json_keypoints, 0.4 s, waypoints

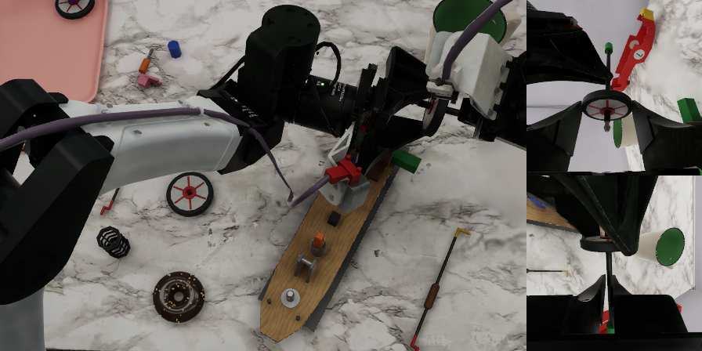R 303 -204 193, 46 46 -76, 89 -25 39, 8. L 313 -152 187, -24 -97 -9, -22 14 -97, 67. Camera 1 -1 697, 41 6 -91, 4 -100 -5
{"right": {"points": [247.8, -258.8, 284.5, 290.8, -200.1, 188.1, 315.4, -207.1, 198.8]}, "left": {"points": [341.5, -36.0, 197.5, 303.1, -145.7, 144.5, 322.1, -158.3, 228.8]}}

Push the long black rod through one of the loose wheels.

{"right": {"points": [248.2, -258.0, 285.3, 294.2, -200.6, 189.9, 312.0, -205.6, 197.5]}, "left": {"points": [340.4, -42.2, 196.8, 304.4, -153.2, 149.9, 321.6, -163.9, 222.3]}}
